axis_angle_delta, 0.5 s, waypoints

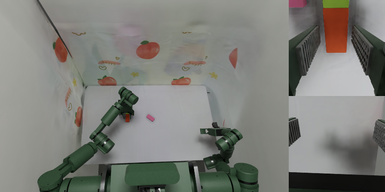R 321 -417 129, 31 3 -95, 4 -100 -2, 85. L 464 140 29, -14 1 -99, -5 -100 0, 40. Camera 41 21 1271, 43 -1 -90, -3 -100 0

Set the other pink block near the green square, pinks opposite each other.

left position: 0.5 -0.1 2.6; rotation: -0.59 -0.47 0.66 0.1; gripper: 4.3
